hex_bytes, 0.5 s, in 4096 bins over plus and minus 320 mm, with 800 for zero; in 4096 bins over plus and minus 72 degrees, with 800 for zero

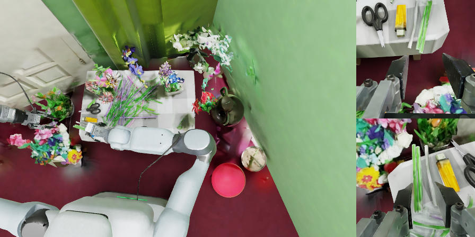R -432 1361 149, -64 74 21, 31 0 95, 26. L -599 1329 177, 66 74 -8, -12 0 -99, 40. Camera 1441, 0 99 15, 100 0 0

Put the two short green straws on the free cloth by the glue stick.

7DE80C7708007FF800BE98008008008008008009AF
